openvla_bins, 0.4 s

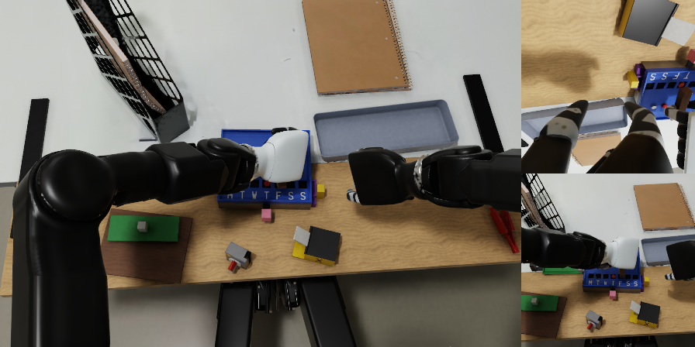R 173 32 832, -8 9 99, -100 -4 -8, 38, tips 9 42 211, 14 94 203, -3 54 137, -25 64 135, -47 75 135. L 32 -15 911, -2 15 99, 99 -12 4, 14, tips 9 59 193, 17 127 184, 25 88 133, 47 95 126, 69 106 120. Camera 891, 0 -42 -91

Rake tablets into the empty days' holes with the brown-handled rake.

128 128 128 128 128 128 96 128 128 128 128 128 128 128 128 128 128 128 128 128 128 128 128 124 129 128 129 125 0 128 128 128 128 128 128 128 128 128 128 128 128 128 128 128
